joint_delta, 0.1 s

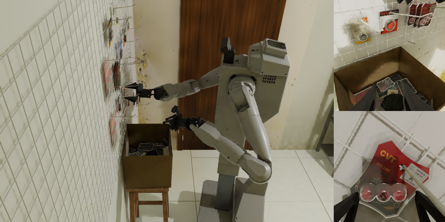R joints -51 -12 60 95 -17 -40 -35, 710 161 1353, 96 26 10, 16 -80 57, 72. L joints -37 49 22 -146 57 30 -14, 426 275 1247, 92 -29 -28, -30 -95 -1, 32. Torso joints -154. Base. Camera 104 1746 2355, 17 -81 -56, -98 -21 0

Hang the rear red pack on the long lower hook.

R499500500500500506503494 L500500500500500500500499 B500500500
